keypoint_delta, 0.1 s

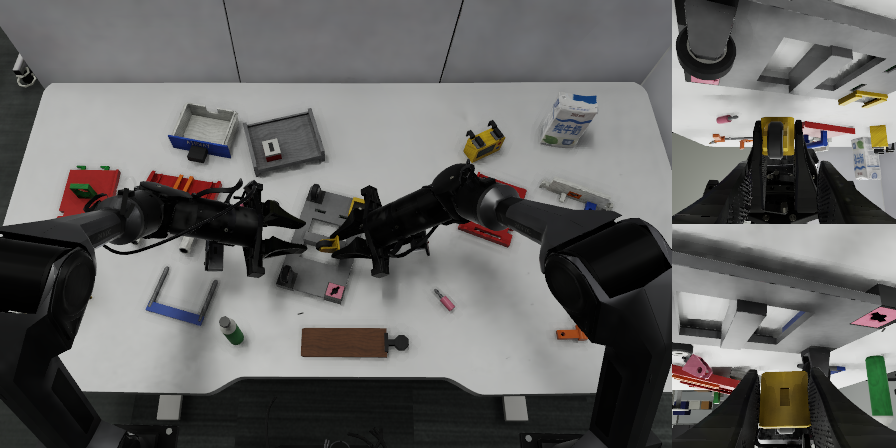R 6 778 330, -73 68 -6, 9 1 -100, 25. L -63 742 331, 83 56 7, -8 -2 100, 34. Camera 840, 0 90 43, 100 0 0

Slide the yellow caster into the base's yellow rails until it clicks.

R498495503501499477496499527 L500500500500500505501500496
